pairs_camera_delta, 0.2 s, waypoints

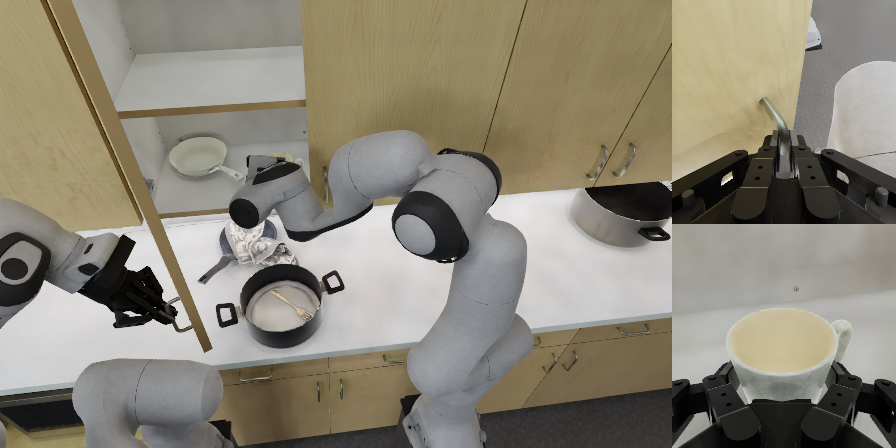R -157 -141 1204, 11 -37 92, 99 8 -8, 72. L -324 170 821, 64 57 52, -6 71 -71, 8. Camera 1149, 0 -71 -71

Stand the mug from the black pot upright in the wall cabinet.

R: position x=+1 y=+1 z=-1 rotation rx=+0.0 ry=+0.1 rz=+0.1 grip=+13 | L: position x=+0 y=+0 z=+0 rotation rx=+0.5 ry=+0.4 rz=+0.3 grip=-8
